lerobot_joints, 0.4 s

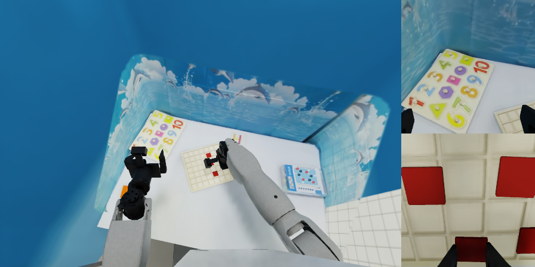R joints -10 -7 30 71 77 -11 77, 488 -60 18, 0 -1 -100, 97 25 -1, 23. L joints -32 4 3 -125 4 27 1, 438 249 294, 92 0 -39, 0 -100 -1, 89. Torso joints -111. Base. Head 0 60. Camera 162 59 913, 50 0 -87, -2 -100 -1
{"right_j1.pos": -10.0, "right_j2.pos": -6.8, "right_j3.pos": 29.7, "right_j4.pos": 71.2, "right_j5.pos": 77.2, "right_j6.pos": -11.5, "right_j7.pos": 76.8, "right_grip.pos": 26, "left_j1.pos": -31.8, "left_j2.pos": 3.7, "left_j3.pos": 2.9, "left_j4.pos": -125.1, "left_j5.pos": 3.9, "left_j6.pos": 26.7, "left_j7.pos": 0.6, "left_grip.pos": 99, "t1.pos": -111.4, "forward.pos": 0.0, "left.pos": 0.0, "turn_left.pos": 0.0, "pan.pos": 0.0, "tilt.pos": 59.7}

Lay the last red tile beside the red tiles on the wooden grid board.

{"right_j1.pos": -10.3, "right_j2.pos": -6.8, "right_j3.pos": 29.8, "right_j4.pos": 71.1, "right_j5.pos": 77.2, "right_j6.pos": -11.5, "right_j7.pos": 77.1, "right_grip.pos": 23, "left_j1.pos": -31.8, "left_j2.pos": 3.7, "left_j3.pos": 2.9, "left_j4.pos": -125.1, "left_j5.pos": 3.9, "left_j6.pos": 26.7, "left_j7.pos": 0.6, "left_grip.pos": 99, "t1.pos": -111.4, "forward.pos": 0.0, "left.pos": 0.0, "turn_left.pos": 0.0, "pan.pos": 0.0, "tilt.pos": 59.6}
